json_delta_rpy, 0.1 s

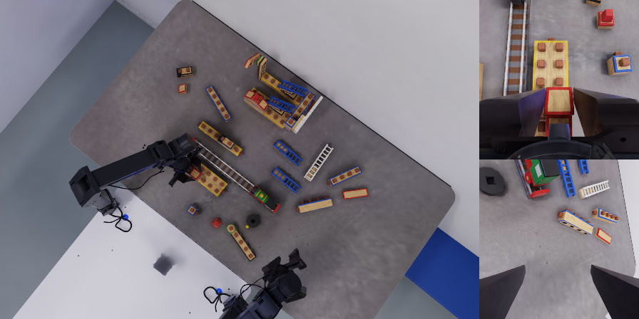R 271 -329 183, 65 7 -76, 74 -31 60, 76. L 296 98 106, 0 -51 -86, -100 1 0, 31. Camera 296 -116 1526, 10 9 -99, 61 -79 -1

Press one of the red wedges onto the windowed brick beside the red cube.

{"left": {"position": {"x": -0.5, "y": 0.2, "z": -1.2}, "grip": 0.00}}
